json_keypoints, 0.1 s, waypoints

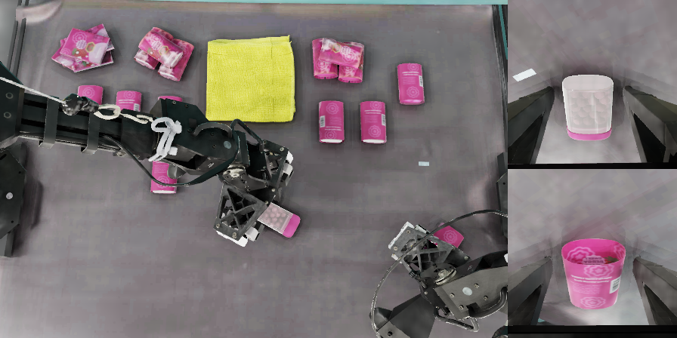R -75 -276 18, 31 -22 -93, 59 80 0, 56. L -11 -10 13, -12 -22 -97, 89 -46 -1, 48. Camera -169 6 806, 28 1 -96, 2 -100 0
{"right": {"points": [-111.8, -248.8, 128.5, -97.7, -306.4, 17.4, -52.3, -244.8, 17.6]}, "left": {"points": [3.8, 15.9, 129.1, 19.4, -25.7, 12.5, -41.4, 5.7, 13.2]}}

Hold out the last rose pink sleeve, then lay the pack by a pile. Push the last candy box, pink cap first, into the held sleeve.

{"right": {"points": [-108.4, -248.9, 127.1, -87.0, -296.1, 16.0, -57.5, -256.2, 15.9]}, "left": {"points": [4.0, 15.8, 129.2, 8.8, -20.2, 12.7, -30.1, 0.1, 13.1]}}
